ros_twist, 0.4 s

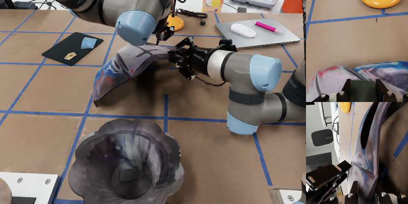R 507 -15 87, 67 66 -34, -33 -15 -93, 22. L 587 59 92, 50 11 -86, -1 -99 -13, 38. Camera -68 11 481, 68 5 -73, 6 -100 -1

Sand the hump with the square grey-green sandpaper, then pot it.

right_twist: {linear: {x: 0.000, y: 0.000, z: 0.000}, angular: {x: 0.00, y: 0.00, z: 0.00}}
right_gripper: {position: 0.000}
left_twist: {linear: {x: 0.006, y: -0.006, z: -0.004}, angular: {x: 0.02, y: 0.02, z: 0.01}}
left_gripper: {position: 0.000}
